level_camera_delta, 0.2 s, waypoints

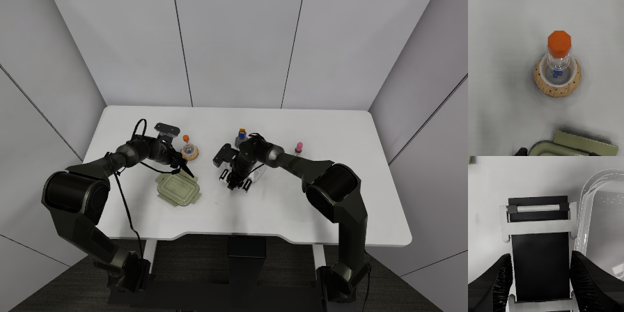R 6 826 462, -21 97 10, 48 1 88, 44. L -212 803 530, 13 90 41, 93 4 -36, 42. Camera 910, 0 83 56, 100 0 0

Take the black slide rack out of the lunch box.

R482495463501489500487 L514476536511495494499
